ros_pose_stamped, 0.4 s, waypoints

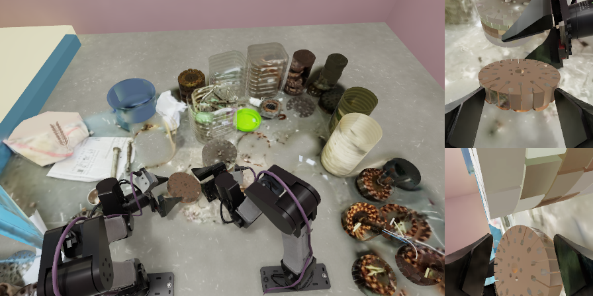R 336 54 45, 81 45 -37, -30 -21 -93, 75. L 277 142 86, 54 -83 -15, -84 -55 1, 85. Camera -85 -5 837, 57 -3 -82, -6 -100 0
right_pose: {position: {x: 0.3362, y: 0.0536, z: 0.0452}, orientation: {x: -0.719, y: 0.407, z: -0.295, w: 0.480}}
right_gripper: {position: 0.0748}
left_pose: {position: {x: 0.2774, y: 0.1420, z: 0.0860}, orientation: {x: 0.669, y: -0.359, z: 0.572, w: 0.311}}
left_gripper: {position: 0.0854}

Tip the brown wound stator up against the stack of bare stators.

right_pose: {position: {x: 0.3217, y: 0.0734, z: 0.0619}, orientation: {x: -0.719, y: 0.373, z: -0.257, w: 0.527}}
right_gripper: {position: 0.0752}
left_pose: {position: {x: 0.2870, y: 0.1196, z: 0.0995}, orientation: {x: 0.665, y: -0.365, z: 0.565, w: 0.325}}
left_gripper: {position: 0.0805}
